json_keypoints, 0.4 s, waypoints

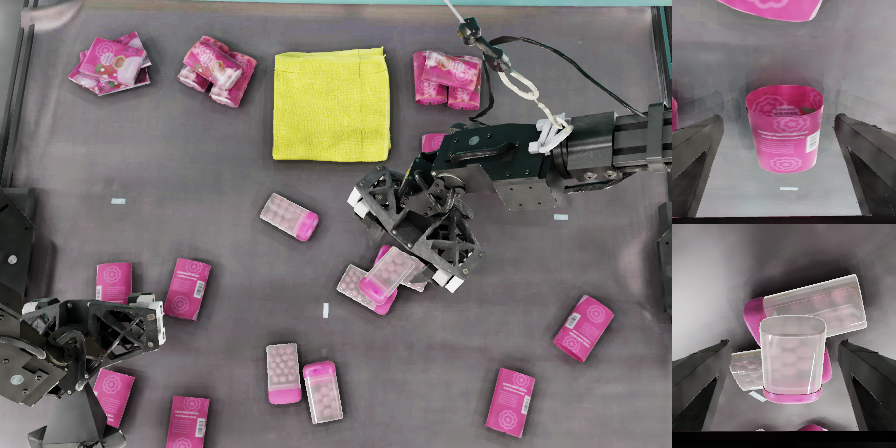R 12 -61 41, -19 18 -96, -66 -75 -1, 57. L -54 268 22, 38 3 -92, -8 100 0, 60. Camera -169 6 806, 28 1 -96, 2 -100 0
{"right": {"points": [35.3, -83.1, 156.7, 37.4, -32.5, 41.4, -12.8, -90.2, 40.6]}, "left": {"points": [-99.1, 264.1, 133.0, -56.8, 308.0, 22.1, -50.3, 228.3, 21.9]}}

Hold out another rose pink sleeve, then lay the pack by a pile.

{"right": {"points": [35.3, -84.1, 146.5, 32.8, -40.4, 29.9, -10.6, -90.9, 30.9]}, "left": {"points": [-92.3, 267.5, 126.1, -49.1, 309.0, 16.0, -42.6, 236.7, 15.2]}}
